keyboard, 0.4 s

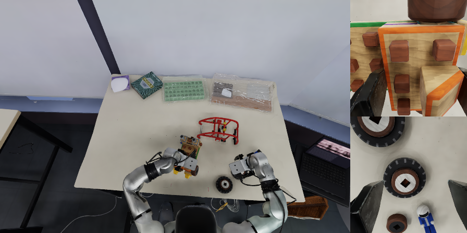R 311 911 206, -18 98 4, -29 -9 95, 70. L 39 895 227, 34 94 4, -34 17 -93, 63. Camera 1021, 0 88 48, 100 0 0

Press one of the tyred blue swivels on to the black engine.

R> d13 f17 w2 q2 l6 L> x13
